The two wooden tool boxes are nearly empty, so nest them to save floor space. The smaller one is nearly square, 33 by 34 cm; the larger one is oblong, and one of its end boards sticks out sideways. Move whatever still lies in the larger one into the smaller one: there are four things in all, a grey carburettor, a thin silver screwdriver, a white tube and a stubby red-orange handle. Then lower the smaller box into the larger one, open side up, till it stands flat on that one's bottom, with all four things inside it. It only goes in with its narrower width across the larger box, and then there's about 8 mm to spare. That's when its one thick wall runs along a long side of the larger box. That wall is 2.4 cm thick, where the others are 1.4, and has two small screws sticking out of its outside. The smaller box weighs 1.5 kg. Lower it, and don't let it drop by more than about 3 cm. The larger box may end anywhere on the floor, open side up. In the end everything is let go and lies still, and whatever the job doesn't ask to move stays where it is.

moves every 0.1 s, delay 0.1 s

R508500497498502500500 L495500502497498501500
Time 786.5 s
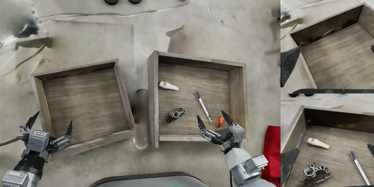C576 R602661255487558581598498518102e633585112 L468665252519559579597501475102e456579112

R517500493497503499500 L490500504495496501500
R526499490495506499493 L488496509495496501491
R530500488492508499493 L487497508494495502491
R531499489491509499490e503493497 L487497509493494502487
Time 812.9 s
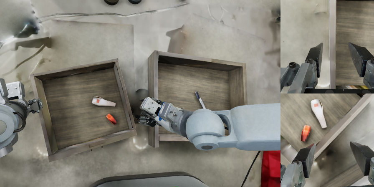C576 R537679258459588523548499587056e649570245 L446678260495598520597500526040e416565170

R533491491499505500500
R532491492500505500500
R533493493500506500495
R533494492499506500495e524484483
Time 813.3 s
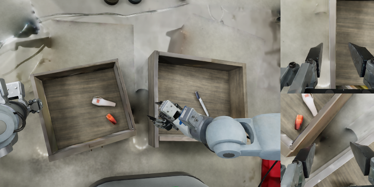C576 R551675256461588526555499583055e660565238 L446678260495598520597500526040e416565170

R534495493500505500495e524484481
R534495493500505500500
R534497491499506500500
R533498492500506500500
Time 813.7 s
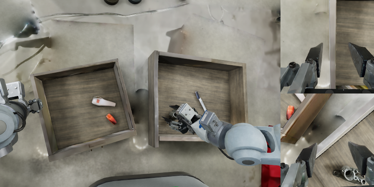C576 R565673254464588529562499579050e670560230 L446678260495598520597500526040e416565170

R533499493500506500500
R534499492499506501500
R534499493499505501500
R535500493500506500500
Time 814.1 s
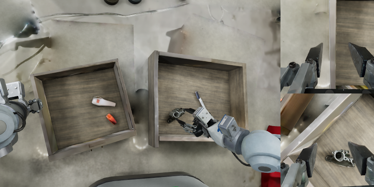C576 R579673252466588532568500573050e679554219 L446678260495598520597500526040e416565170

R534499494500506500495e517490465
R533500492499506500495e516490464
R534500494500506500495
R533499493500506500500
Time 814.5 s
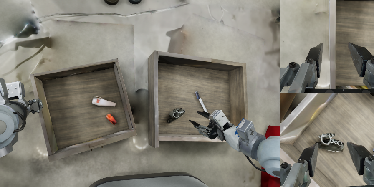C576 R593673250469588535574500568046e686549206 L446678260495598520597500526040e416565170

R535500492500506500500
R533500493500505500500
R535501493499505500500
R536501495500506500500
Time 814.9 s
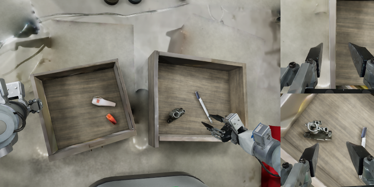C576 R607673247471588537578500562045e690544194 L446678260495598520597500526039e416565170

R537503497500506499500
R535505496500505499500
R534509498500505500500
R534514499499505500500
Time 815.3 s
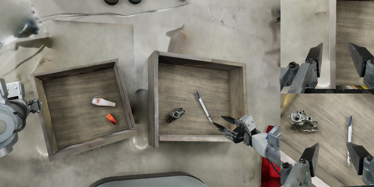C576 R621674246474588539583500556045e691539185 L446678260495598520597500526039e416565170

R530521503499505499495
R526525506500504499495
R517529508500503500500
R514532509499504499500
